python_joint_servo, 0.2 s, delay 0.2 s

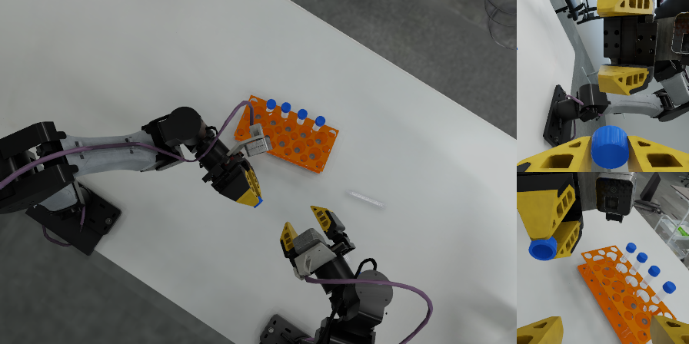R joints 16 51 34 -10 -42 -38, 239 -128 222, 45 83 -33, 88 -36 31, 51. L joints -35 100 42 59 69 -74, 224 -32 206, -24 -97 1, -28 8 96, 20. Camera 211 -50 971, 8 5 -100, 55 -84 0
right.servo_j([0.276, 0.885, 0.591, -0.169, -0.740, -0.659])
right.gripper.move(0.051)
left.servo_j([-0.608, 1.746, 0.737, 1.027, 1.209, -1.292])
left.gripper.move(0.020)

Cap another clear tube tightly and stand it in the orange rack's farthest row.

right.servo_j([0.273, 1.017, 0.728, -0.300, -0.615, -0.375])
right.gripper.move(0.052)
left.servo_j([-0.531, 1.682, 0.676, 0.922, 1.300, -1.579])
left.gripper.move(0.007)
